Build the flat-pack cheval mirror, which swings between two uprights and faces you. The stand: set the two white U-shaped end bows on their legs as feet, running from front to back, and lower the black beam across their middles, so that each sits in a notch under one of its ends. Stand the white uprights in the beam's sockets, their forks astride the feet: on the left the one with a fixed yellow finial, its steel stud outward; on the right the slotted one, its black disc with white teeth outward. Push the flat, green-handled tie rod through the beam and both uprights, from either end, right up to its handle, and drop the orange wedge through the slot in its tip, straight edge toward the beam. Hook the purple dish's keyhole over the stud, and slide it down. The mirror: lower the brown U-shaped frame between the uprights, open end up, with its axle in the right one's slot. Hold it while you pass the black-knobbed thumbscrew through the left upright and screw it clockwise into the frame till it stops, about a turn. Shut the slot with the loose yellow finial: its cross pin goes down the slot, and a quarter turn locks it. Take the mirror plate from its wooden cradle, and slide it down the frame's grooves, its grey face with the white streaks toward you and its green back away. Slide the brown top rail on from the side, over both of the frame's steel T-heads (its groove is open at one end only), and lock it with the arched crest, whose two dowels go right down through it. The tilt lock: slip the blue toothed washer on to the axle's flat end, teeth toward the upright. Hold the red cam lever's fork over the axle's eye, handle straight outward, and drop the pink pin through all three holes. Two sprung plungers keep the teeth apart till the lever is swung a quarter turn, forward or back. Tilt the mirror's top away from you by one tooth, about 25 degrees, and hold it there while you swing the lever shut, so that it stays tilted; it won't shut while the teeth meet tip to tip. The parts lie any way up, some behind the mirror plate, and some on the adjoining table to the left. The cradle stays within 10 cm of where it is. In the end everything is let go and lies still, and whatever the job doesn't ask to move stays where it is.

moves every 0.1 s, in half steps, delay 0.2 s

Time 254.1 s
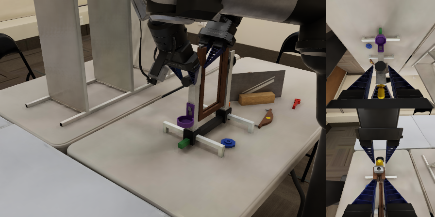C527 R531593506452567443423500564020e626533563 L521601495528591532425500566046e508519408

hold
L500500498511498489500
L500500500524498479500
L494506497525496477500
L498504496525498477500
L496502496525498477500
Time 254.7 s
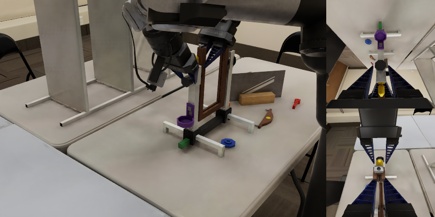C527 R531593506452567443423500564020e626533563 L522600496536583542425499566046e509522404

L494504497525496475500
L496504496525496475500
L498506496523498477500
L498504496523498477500
